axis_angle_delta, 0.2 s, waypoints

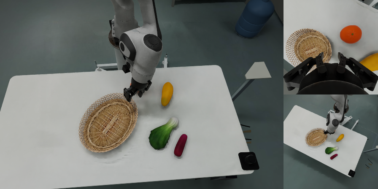R 500 -79 96, 7 -24 -97, -28 93 -25, 55. Camera 905 -168 887, -45 14 -88, 28 96 1

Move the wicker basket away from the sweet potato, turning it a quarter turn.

position: 0.3 -0.1 -0.5; rotation: -0.76 -0.28 -0.58 0.3; gripper: 5.5
